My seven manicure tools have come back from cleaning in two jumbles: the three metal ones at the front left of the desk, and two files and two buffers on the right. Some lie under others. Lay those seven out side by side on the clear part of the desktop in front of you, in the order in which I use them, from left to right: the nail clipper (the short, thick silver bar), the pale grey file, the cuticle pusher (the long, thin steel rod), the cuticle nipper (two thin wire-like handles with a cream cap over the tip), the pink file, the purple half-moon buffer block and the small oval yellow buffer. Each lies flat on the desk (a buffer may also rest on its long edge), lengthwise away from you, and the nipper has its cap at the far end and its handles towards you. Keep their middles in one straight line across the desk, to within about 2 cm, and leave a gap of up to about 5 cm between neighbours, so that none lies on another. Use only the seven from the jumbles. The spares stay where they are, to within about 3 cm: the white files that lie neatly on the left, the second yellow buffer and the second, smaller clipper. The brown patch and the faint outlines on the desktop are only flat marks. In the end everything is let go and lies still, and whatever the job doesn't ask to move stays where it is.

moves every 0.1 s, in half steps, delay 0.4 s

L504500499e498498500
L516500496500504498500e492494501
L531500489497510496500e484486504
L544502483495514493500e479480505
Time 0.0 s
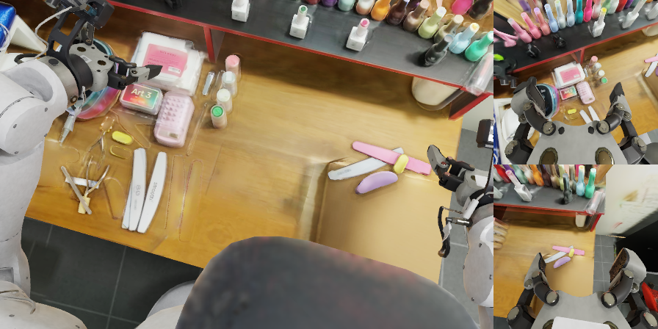C576 R591672305513556582599498486121e604684194 L450667346544557569584501446120e396680246

L553504478493516491500e473472506
L558512471489516492500e467464509
L563518464484518490500e461456510
L564524456478518491500e459450510
L557534451474516492500e459444510
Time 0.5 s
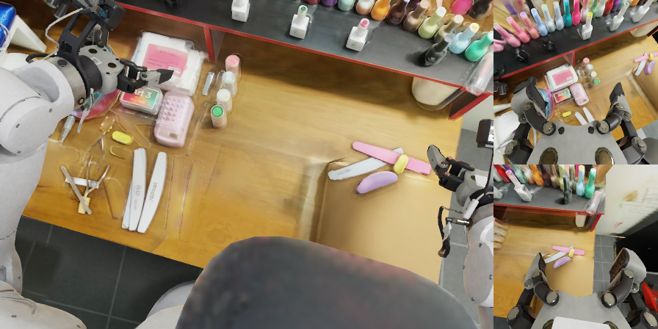C576 R591672305513556582599498486121e604684194 L459667342554556563579494439120e393675247

L551538448470512490500e459438508
L538550445464506491500e459432508
L524558446461500494500e461426508
L508568448457494499500e465420508
L492574451456488503500e469416507
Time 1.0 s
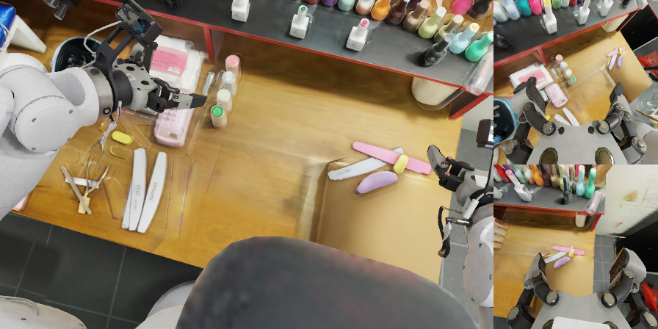C576 R591672305513556582599498486121e604684194 L475672331568560543568472432120e383663250

L475580455455480507500e475414506
L457584460455474511500e481412505
L438586463456468515500e486410504
L418586466457462521500e492408501
L402584467460460527500e498410502
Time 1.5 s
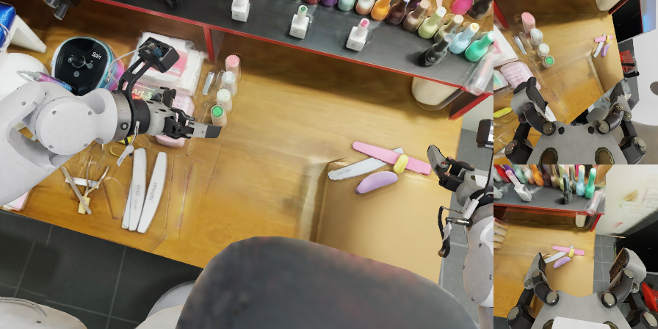C576 R591672305513556582599498486121e604684194 L477688318568570524571447454120e375643252

L390576469466458528500e502414500
L380568468470456529500e508414501
L369560462471456535500e512420500
L367548462473458535500e516428500
L373534461477462532500e518434499
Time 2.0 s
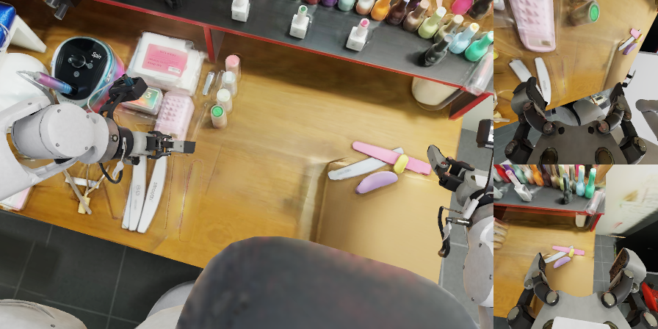C576 R591672305513556582599498486121e604684194 L457708309548586515587451502120e373621252

L376526461481464531500e518442497
L387516463484468529500e518450497
L402506467488474526500e516458498
L421502472491480522500e514466498
L444500478494484515500e510476498
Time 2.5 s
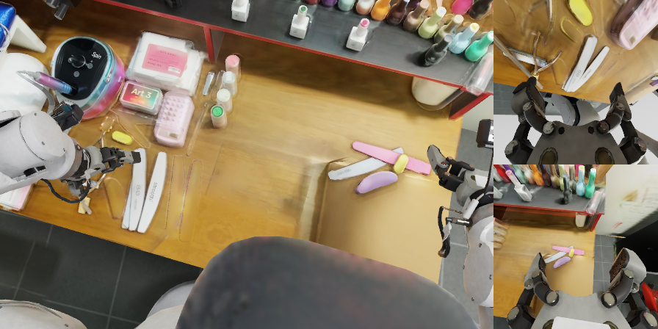C576 R591672305513556582599498486121e604684194 L426719300517598506588482544120e376603252

L465498485495490509500e506486499
L485500492497496505500e504494499
L496500499
hold
hold
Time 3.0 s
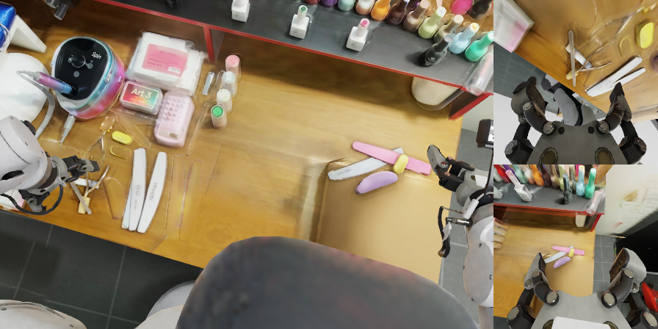C576 R591672305513556582599498486121e604684194 L408719294501600500581500559120e379595251

hold
L498504502500500500460
L499508504500500500460
L499514504500502500460
L499518504500502500460
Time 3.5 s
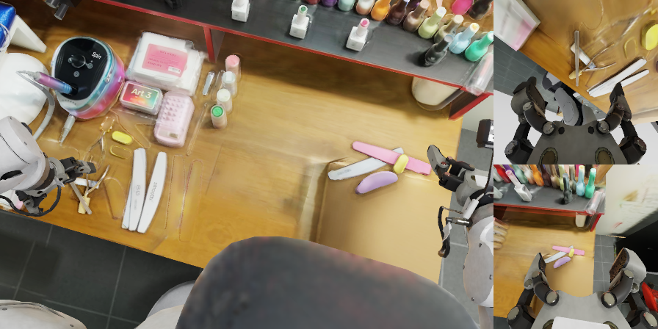C576 R591672305513556582599498486121e604684194 L408719294500600499580500560120e379595252

L499522504500500500460
L499524506500500500460
L499528504500500500474
L499530504500500500487e496524513
L500532502e496524513
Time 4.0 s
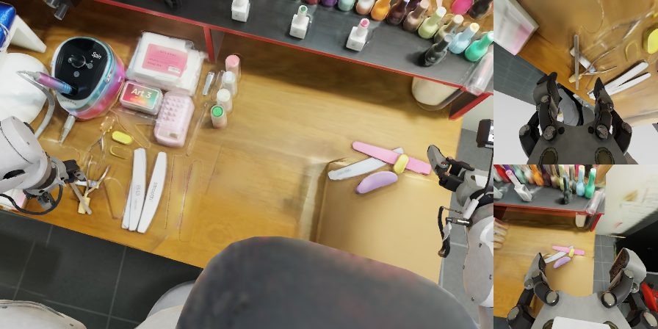C576 R591672305513556582599498486121e604684194 L407723295500600500581501559047e378599253

L500534500
L500524498
L500512498
L500504502
hold
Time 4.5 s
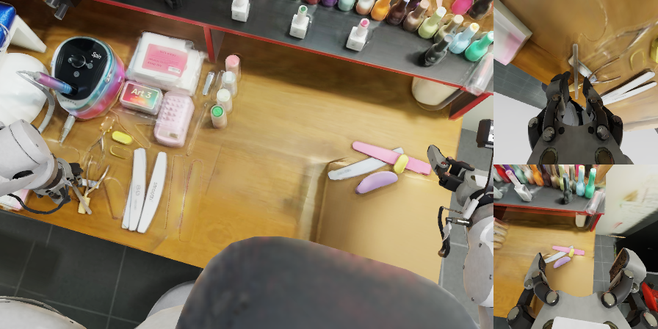C576 R591672305513556582599498486121e604684194 L407731296500600500581501559020e377605255

hold
hold
hold
L500500500500500500479
L500500500500500500479
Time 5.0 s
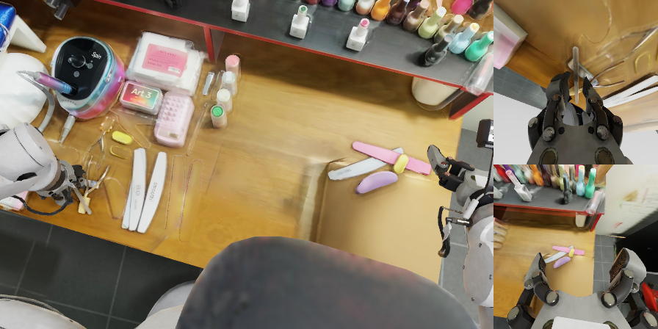C576 R591672305513556582599498486121e604684194 L407732296500600499581501559020e376608255

L500500500500500500491
L500500500500500500494
L500500500500500500494
L500500500500500500494
hold
hold
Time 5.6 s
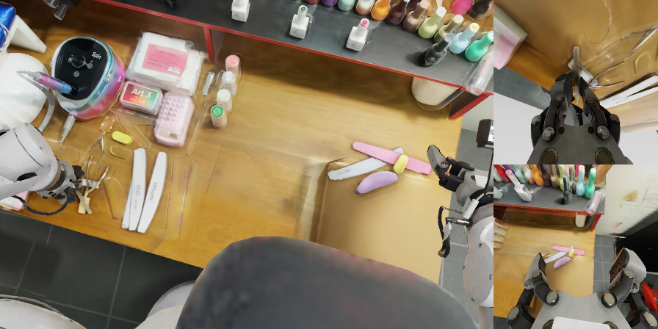C576 R591672305513556582599498486121e605683194 L407732296500600499581501559006e376607255

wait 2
R496510501493494493460 L500482500
R492520499484486488460 L500466500
R490532500476478477460e551448512 L528444496502508500494
R488538502475472469460e557434515 L555432491502516500494
R490546500470464460468 L597448487502526502494
R486552498467458459482 L629470486502534502494
R480556501466450461495e527452540 L651490481503538495494e502564550
R478562501462446461500e524452549 L651498481503538493494e545524592
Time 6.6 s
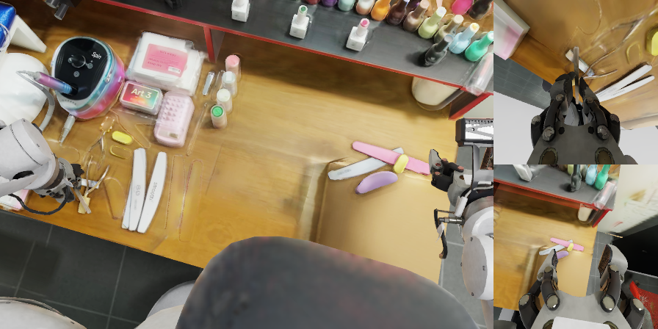C576 R587679305509566574598483503066e610677198 L412722294499600500583501555006e378602257

R484564502461440459500 L647504471500540500494
R478566501460434464500 L655506466500542500494e635468639
R472568502459430470500e504458562 L656506464498544498494e663458626
R474566504460428474500e501452569 L639504470501542504494
R477564506462428480500 L638506478502540502494
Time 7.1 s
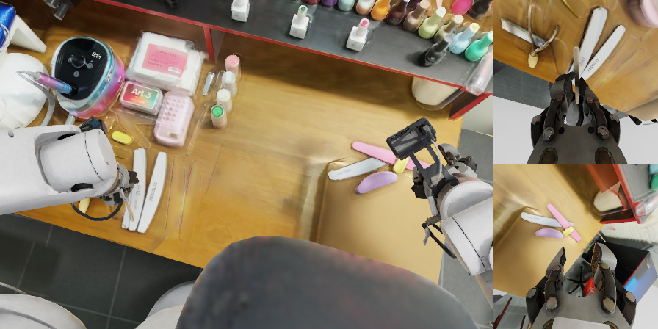C576 R582695304507585552571460557049e616666207 L444718292498600504596501529006e388606269

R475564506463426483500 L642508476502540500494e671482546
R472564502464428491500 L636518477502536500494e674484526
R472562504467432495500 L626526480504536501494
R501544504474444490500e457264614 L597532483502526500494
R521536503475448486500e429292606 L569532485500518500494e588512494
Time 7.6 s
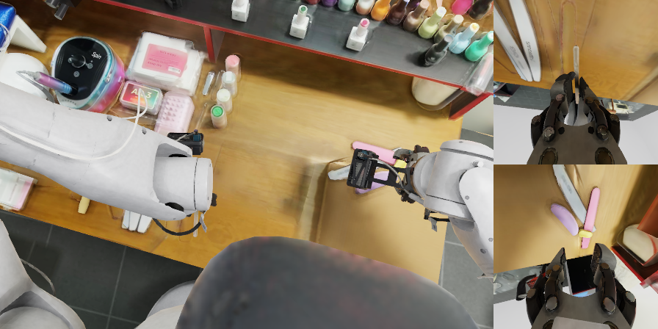C576 R574714303501598520507480598049e614654223 L482719285500600505600500494006e424601292

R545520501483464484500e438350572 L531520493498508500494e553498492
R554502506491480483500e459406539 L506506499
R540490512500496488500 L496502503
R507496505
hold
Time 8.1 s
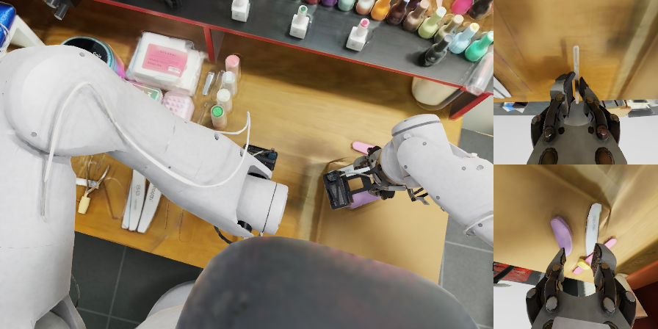C576 R565726301495600500467498594049e609631240 L504726282502600506596500473006e451602294

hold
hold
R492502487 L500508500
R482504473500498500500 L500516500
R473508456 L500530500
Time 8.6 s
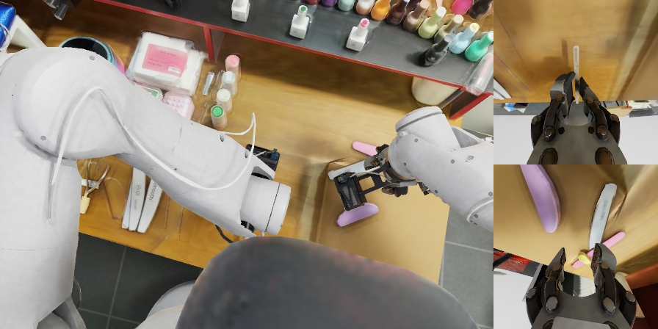C576 R570725303500600500465500594049e605622244 L503726282501600506596500474006e453602294

R470510450e490466502 L500540498e528520500
R469512446e486462504 L498538498e528516498
R472510448497494496500 L496528499
R473514454 L498518500
R473516460 L500512498
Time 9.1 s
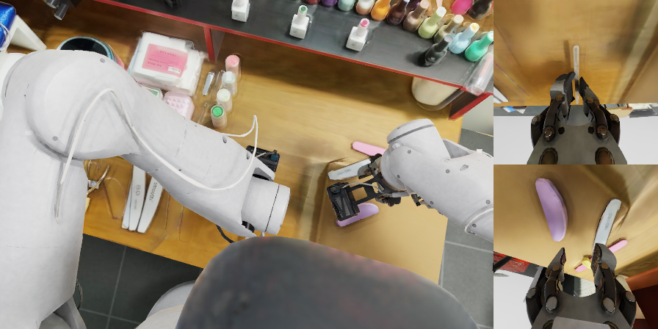C576 R564727296499600500466499594049e605620243 L504731282502600506596500474006e455605294

R486518476 L500506500
R494524487
R499526496e488500512
R500524498e486498512
R502516500
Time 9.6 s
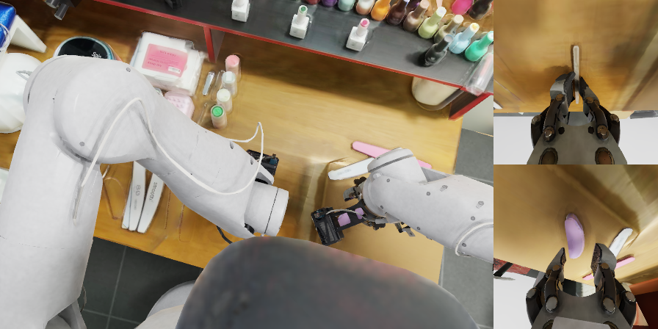C576 R559730286500600500464501593049e603617244 L503735282501600506596500474006e458607294

R500510502
R500506498
hold
hold
hold
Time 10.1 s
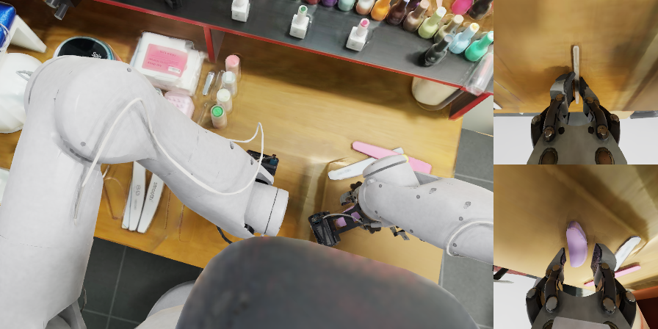C576 R559735286500600499464501593049e602618246 L503735282501600506596500474006e458607294

R500502498500500500460 L500500500500502500514
R500502498500500500460 L500500500500502500513
R500502498500498500464 L498500500500500500510
R500502498500498500474 L500498500
R499500496500500500474 L500498500
R499500496500500500474
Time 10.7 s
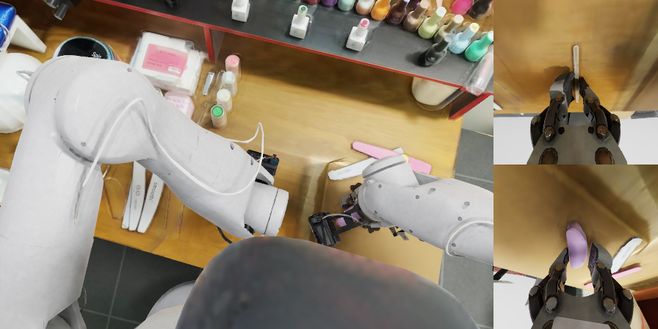C576 R559735286500600499464501593027e602618246 L503735282501600506596500473016e459607294

hold
hold
hold
hold
hold
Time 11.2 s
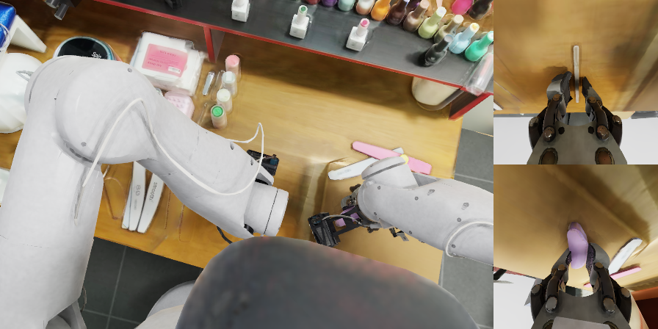C576 R559735286500600500463500593027e602618246 L503735282501600506596500473017e458606294

hold
R500486500 L500484500500500500516
R500472502 L500466500500500500516
R498446502 L484440500500500500510
R496426501500496500490 L468422503
R484430486502466502490 L425436510
R473442470502440502490 L389456513498500498500
R463470455500430502490e495468491 L362480509e401450477
R461490456500426502490e484474502 L362492511498498502500e411458471
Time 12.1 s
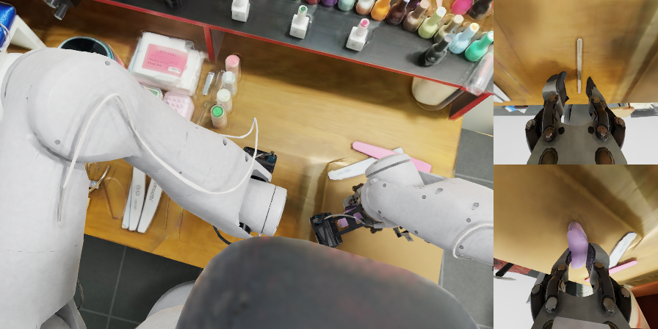C576 R558726285501600499462502593027e603613244 L500725282501600506596501473033e451599292

R468512452500428498490 L358498510
R469526454500434498490 L360500510496498503500
R473532460498450498490e460486529 L360500510
R479530469496464499490e450476530 L358500512496498503500
R496514486499480496490 L358504510
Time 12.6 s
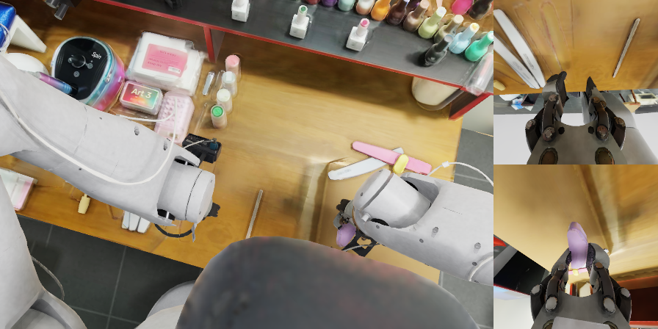C576 R550720276500600501415499553027e602606242 L468719285501600505596500471033e429586286

R499504496 L358506512
Re475478506 L362512511497496505500
Re469472509 L366520511
R507498503 L396524508
R502500502 L426524503
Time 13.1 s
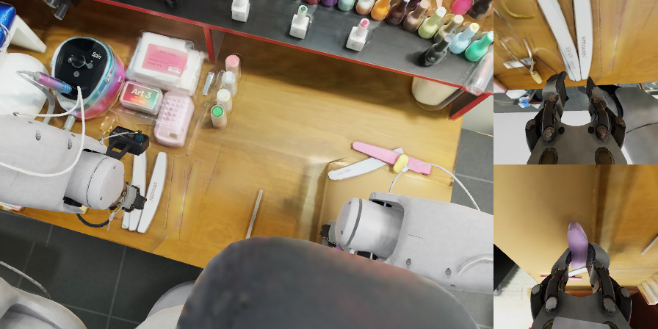C576 R546725270500600500404500528027e595603246 L434719288502600502596499470033e413581277

R500500500 L464514500
Re488490502 L486506498e488506498
Re488492502 Le491504495
hold
hold
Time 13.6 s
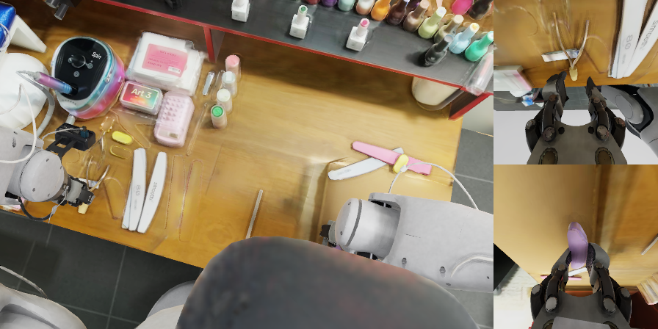C576 R546725270500600500404500528027e592600247 L412724290499600501596501472033e408582275

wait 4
R500508500 L500512498498502500500
R498516502 L500526498
R498532500 L499538496
R498542500 L499544496
R500538498e483522519 L499536496
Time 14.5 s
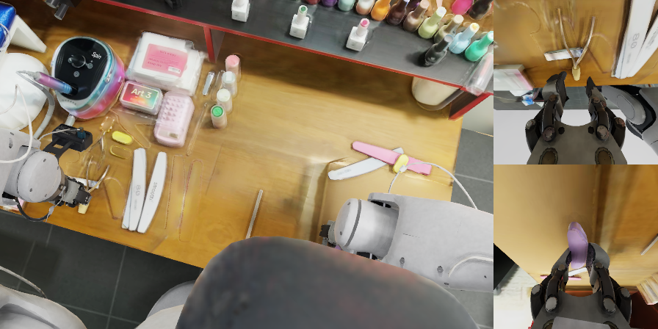C576 R546725270500600500404500528027e590600248 L412725290499600501596501471033e406585276

R500530498e484514515 L501528496
R500518500 L502518500
R500512500 L502512498
R498506500 L500504500
R500504500
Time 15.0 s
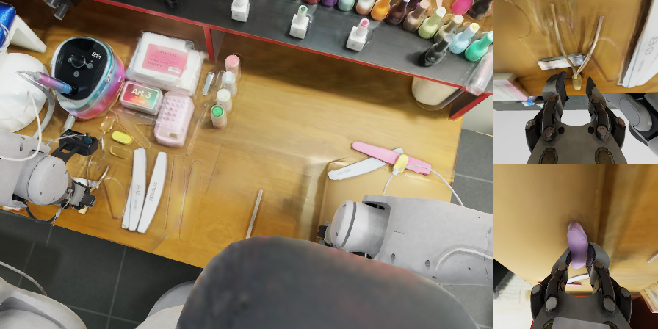C576 R546733270500600501404500528027e589604250 L412734289499600500596501471033e404591279

hold
hold
R498502500498500500514 L500502500500500500466
R498502500498500500513 L500502500500500500466
R498502502500500500511 L500500498500500498480
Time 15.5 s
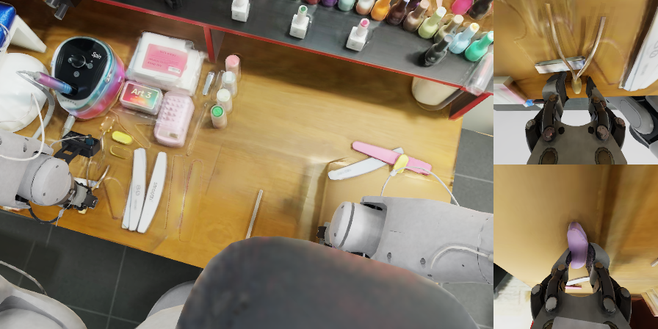C576 R546734270501600500404501528027e588605251 L412735289499600500596501471033e404593280

R500502500 L500500500500500498483
L500500500500500500483
L500500500500500500483
hold
hold
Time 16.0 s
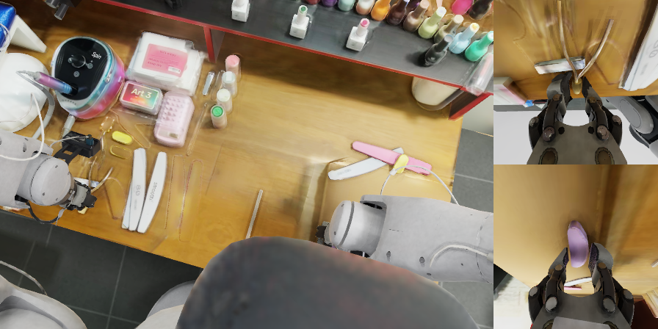C576 R546734270500600499404501528039e588605251 L412735289500600500596500471017e404593280

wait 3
R500484500 L502484498
R500470500 L500468498
R508446513500502500500 L510438500500510502490
R518428524500504500500 L522416501500520502490
R548438559504510499500 L561432503498550502490
R572456586504512499500 L589458500496576503490
R587476602504516499500 L611480497496586503490
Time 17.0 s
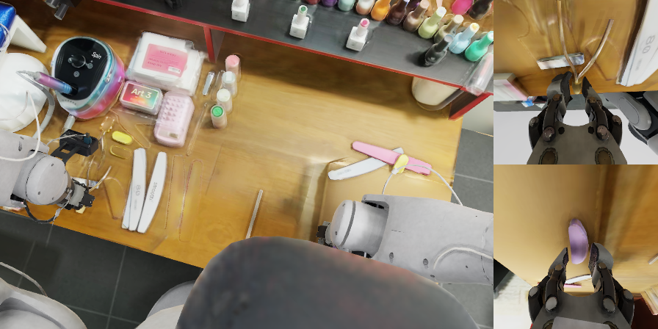C576 R547729270500600498404501528039e589602249 L413729288500600499595500469017e407588279

R589488602502518500500 L608494493497586505490
R588500600502516500500 L608502491497588505490
R588508598502516500500 L608502491497588505490
R581516591500516498500 L608502491497586505490
R576522585500514498500 L609502495499586506490
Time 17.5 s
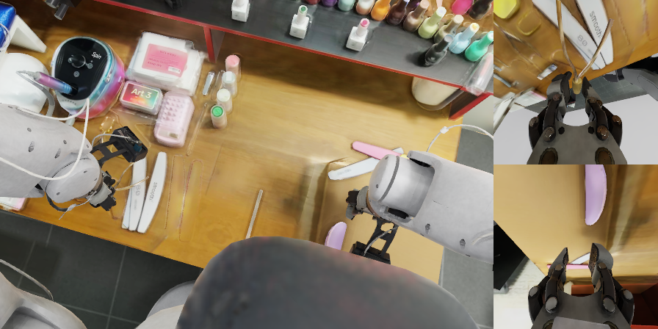C576 R563720289500600499407500538039e591598246 L434718289496600499558501418017e424578278

R557526564500508500500 L609502497501586506490
R541526544500506498500 L611500495501586506490e588508492
R517516520 L609500495501586506490
R503506506 L611502495503586504490
L611502497505586503490
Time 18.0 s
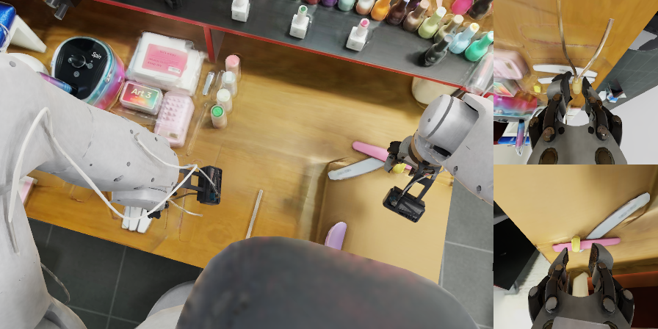C576 R582723311500600500412500548039e590606250 L461718288491600502482501402017e448578280

L611502495502586502490
L613504495504586501490
L611506495506584501490
L608518491504582501490e534538509
L602528492504578499490e524550523
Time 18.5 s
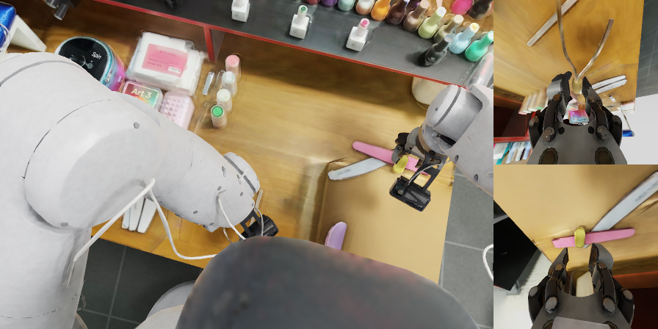C576 R585725313501600499413501550039e589611253 L489718288492599512417500445017e468582277

L581534489502558498490
L557532491500540500490
L527518494500520500490e503528518
L506506499e489514518
L503502495
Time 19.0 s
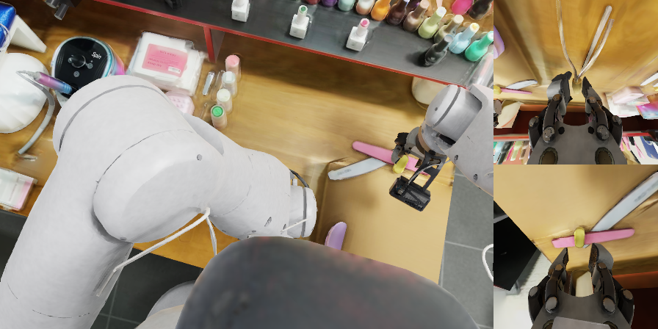C576 R585725313501600499413501549039e589611253 L514723288503598519401501512017e477588276

L501502496
hold
hold
hold
R498522500 L502508500500494500490
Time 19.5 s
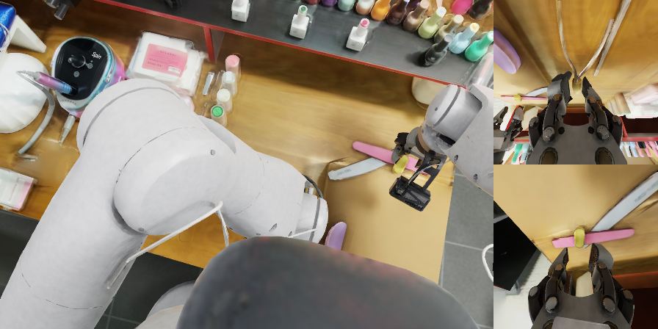C576 R585725313501600499413501549039e589612253 L518725287504598519402500521017e479594279

R498546500502502502500 L500516500500486500490
R497544496 L500532500498490500490e487542534
R497528496 L498542500e484554541
R500514502 L501538496
R500508502 L501526496
R498504502 L498516502e487528520
R498504502 L498512502e479526523
L502506498
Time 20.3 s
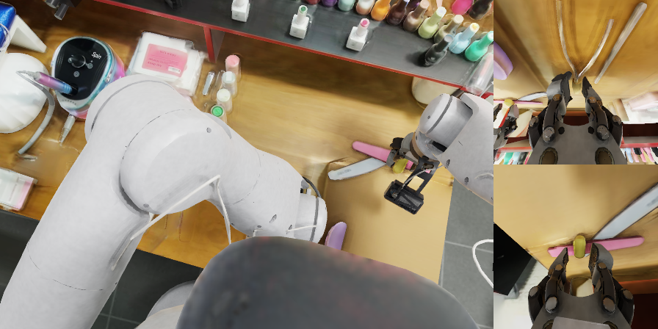C576 R585733313500600500413500550039e589616254 L518732287503598518401501515017e478601283

hold
hold
hold
hold
hold
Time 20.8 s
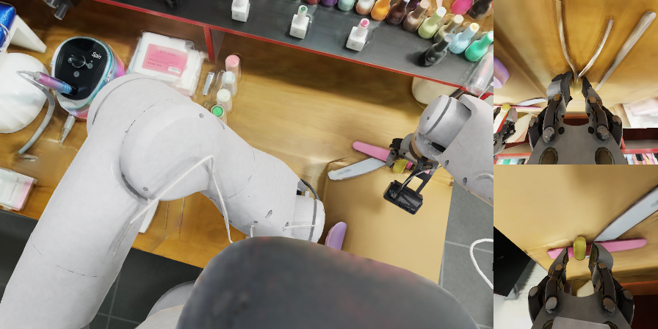C576 R585734313500600500413500550039e589617254 L518735287503598518401500515017e476605286

R498500500500500500462 L500500500502500500516
R500500500500500500462 L500500500500500500516
R502500498500500498474 L499500496498500500513
R502500498500500498487
R502498498498500500487
R502498498498500500487
R504500499
